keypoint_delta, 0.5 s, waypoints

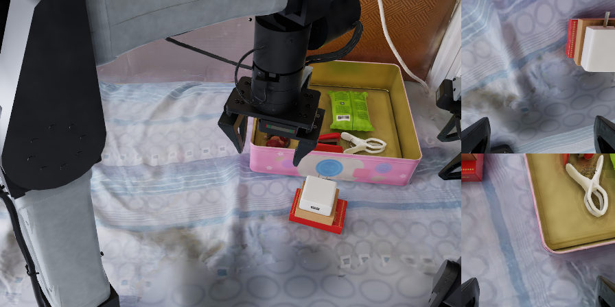R 338 443 406, -51 85 17, 32 0 95, 81. L 52 384 358, 0 100 -1, 95 0 -31, 75. Camera 548, 0 74 67, 100 0 0

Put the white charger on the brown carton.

R500500500499500496502501504 L499502500498500498499499499
